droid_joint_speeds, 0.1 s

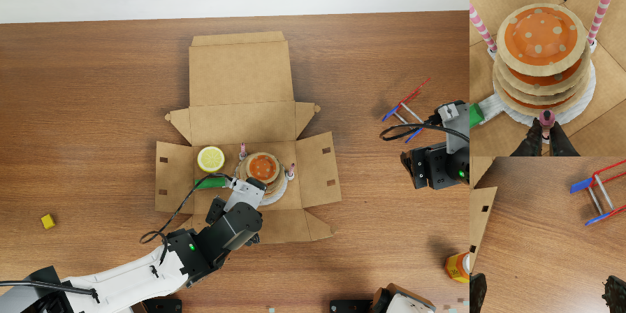R joints -26 69 63 -58 -23 -36, 278 -312 206, 54 16 -83, 26 -96 -2, 82. L joints -57 77 26 5 -22 -18, 229 12 70, 67 -35 -66, -49 -87 -4, 7. Camera 17 12 867, 36 3 -93, 0 -100 -3

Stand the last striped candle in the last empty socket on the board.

[0.00, 0.00, 0.00, 0.00, 0.00, 0.00, 0.13, 0.00, 0.01, 0.00, 0.01, 0.00, 0.00, 1.00]
